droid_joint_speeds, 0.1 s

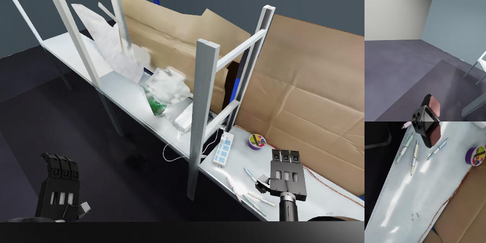R joints 75 -91 -104 -109 -76 37 52, 393 -396 176, 66 36 -66, 35 -92 -16, 117, tips -37 84 167, 68 210 227, 65 238 202, 64 257 170. L joints 95 61 140 116 79 -70 145, 319 485 220, 56 0 -83, -53 -77 -36, 122, tips -34 -91 164, 69 -223 214, 65 -250 188, 62 -267 155. Torso joints 13. Base. Camera 111 0 929, 64 0 -77, 0 -100 0

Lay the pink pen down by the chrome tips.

[-0.08, -0.13, 0.37, 0.23, 0.47, -0.99, -0.52, 0.00, 0.000, 0.000, 0.000, 0.000, 0.000, 0.000, 0.000, 0.000, 0.000, 0.000, 0.000, 0.000, 0.00, 0.00, 0.00, 0.00, 0.00, 0.00, 0.00, 0.00, 0.000, 0.000, 0.000, 0.000, 0.000, 0.000, 0.000, 0.000, 0.000, 0.000, 0.000, 0.000, 0.000, 0.000, 0.000, 0.00]
